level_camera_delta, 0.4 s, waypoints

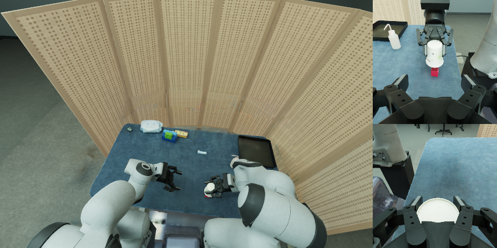R 167 1001 348, -87 50 5, 6 0 100, 51. L -5 925 359, 86 50 -5, -6 0 -100, 85. Camera 1148, 3 75 66, 100 -3 0

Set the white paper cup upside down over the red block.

R497524500500500500499 L498502499500499500499
